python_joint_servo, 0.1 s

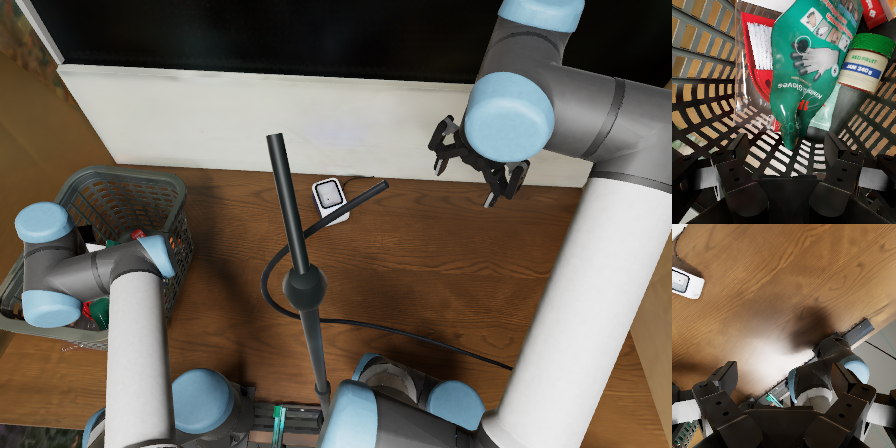R joints -200 -112 73 -51 -90 21, 276 -203 576, 0 0 -100, -66 -75 0, 85. L joints -157 -120 131 -103 -78 -2, 190 528 248, -4 20 -98, 42 -88 -20, 70. Camera -145 -12 1081, 55 2 -83, 5 -100 1
right.servo_j([-3.487, -1.956, 1.278, -0.892, -1.566, 0.371])
right.gripper.move(0.085)
left.servo_j([-2.748, -2.091, 2.278, -1.797, -1.369, -0.040])
left.gripper.move(0.070)

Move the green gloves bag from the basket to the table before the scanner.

left.servo_j([-2.887, -2.260, 2.510, -1.961, -1.223, -0.254])
